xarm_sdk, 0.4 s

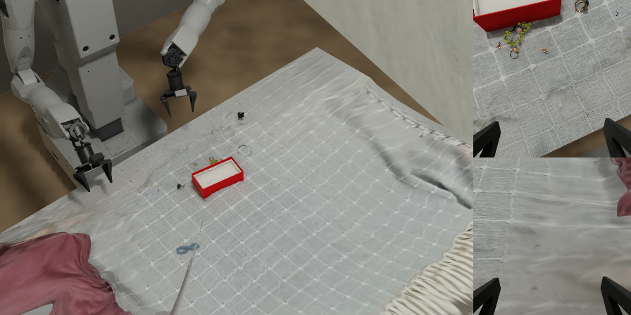R 596 -301 121, 77 -10 -63, 2 -99 17, 89. L 527 118 191, 49 -19 -85, -36 -93 1, 89. Base. Camera 1973 -737 1817, -52 41 -75, 62 79 0
right.set_servo_cartesian([596.0, -301.0, 120.8, 165.1, -49.4, 12.3])
right.set_gripper_position(843)
left.set_servo_cartesian([526.7, 117.5, 190.9, 179.6, -31.9, -20.9])
left.set_gripper_position(843)
base.move(0.0, 0.0, 0.0)

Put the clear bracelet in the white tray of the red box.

right.set_servo_cartesian([596.0, -301.1, 120.8, 165.0, -49.4, 12.3])
right.set_gripper_position(841)
left.set_gripper_position(842)
base.move(19.7, -2.7, 0.0)
